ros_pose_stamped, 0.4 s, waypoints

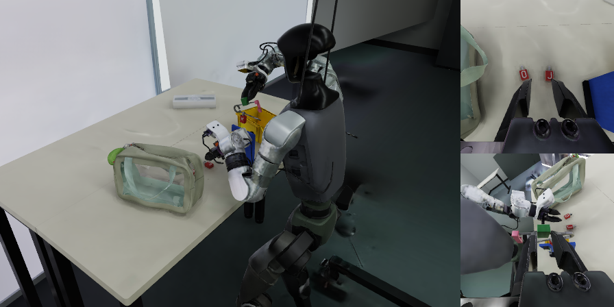R 256 -68 226, -14 88 -45, 91 -7 -42, 20. L 292 78 72, 74 -9 -66, -9 -100 4, 30. Camera -434 949 760, 51 -69 -52, -80 -60 0
right_pose: {position: {x: 0.2562, y: -0.0682, z: 0.2264}, orientation: {x: -0.693, y: -0.497, z: -0.233, w: 0.468}}
right_gripper: {position: 0.0200}
left_pose: {position: {x: 0.2923, y: 0.0778, z: 0.0725}, orientation: {x: 0.912, y: -0.033, z: 0.408, w: 0.034}}
left_gripper: {position: 0.0297}

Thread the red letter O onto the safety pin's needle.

right_pose: {position: {x: 0.2566, y: -0.0683, z: 0.2263}, orientation: {x: -0.690, y: -0.501, z: -0.230, w: 0.470}}
right_gripper: {position: 0.0072}
left_pose: {position: {x: 0.2947, y: 0.0959, z: 0.0530}, orientation: {x: 0.917, y: 0.005, z: 0.398, w: 0.007}}
left_gripper: {position: 0.0304}
